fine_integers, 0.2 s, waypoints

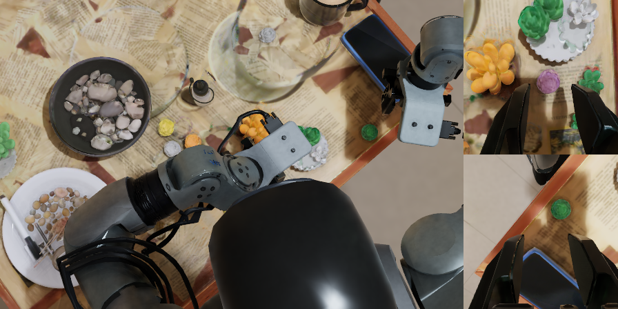R 195 -238 85, -22 13 -97, 47 88 1, 34. L 182 -43 46, 12 -45 -89, -96 -28 1, 35. Camera 88 49 913, 15 -5 -99, -31 -95 0
19470,-23834,8509,-6969,-28049,-1003,3434,18234,-4345,4633,22328,-16764,5365,3451

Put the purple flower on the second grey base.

19484,-23828,8519,-6966,-28053,-1005,3516,18294,-4140,4494,22137,-16931,5424,3454
